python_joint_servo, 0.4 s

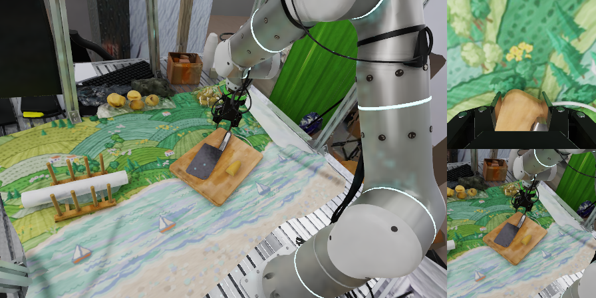R joints 4 -43 -14 99 13 49 23, 629 -204 23, 1 -1 -100, -63 -77 0, 53. Camera 33 411 730, 48 -53 -70, -55 -80 23
arm.servo_j([0.062, -0.743, -0.238, 1.722, 0.220, 0.861, 0.401])
arm.gripper.move(0.053)

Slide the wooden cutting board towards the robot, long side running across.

arm.servo_j([0.059, -0.746, -0.236, 1.729, 0.221, 0.859, 0.398])
